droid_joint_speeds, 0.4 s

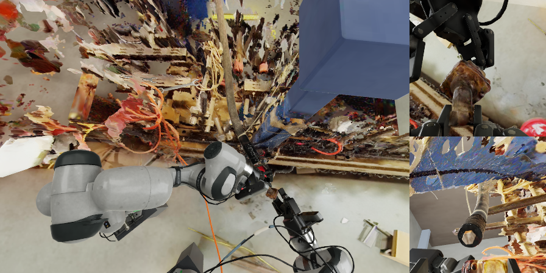R joints 2 21 -23 -125 89 78 -46, 555 -145 1157, 21 98 2, -16 5 -99, 76. L joints -9 -1 -23 -131 -66 158 139, 538 -105 1160, 35 -62 -71, -80 20 -56, 25. Camera 297 -1 2101, 18 22 -96, 78 -62 0

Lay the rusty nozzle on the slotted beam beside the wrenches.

[-0.15, 0.07, -0.11, 0.08, -0.16, -0.19, -0.02, 0.15, 0.01, -0.03, 0.00, -0.01, 0.01, -0.01, -0.02, 0.99]
